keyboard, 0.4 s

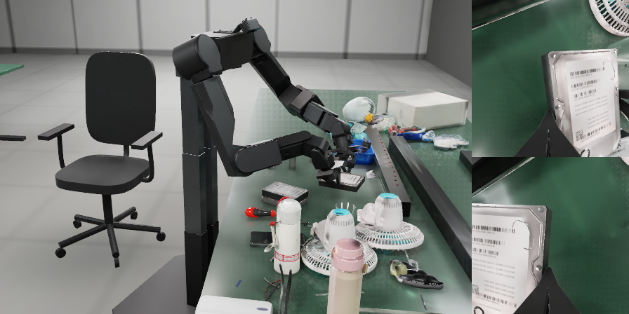R 367 738 1718, 46 88 11, -40 32 -86, 0. L 423 724 1815, 12 87 -48, -58 -33 -74, 0. Base. Camera 828, 0 34 94, 100 0 0

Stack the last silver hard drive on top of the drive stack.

R> a7 r16 w5 q1 l1 L> a12 r11 s4 k1
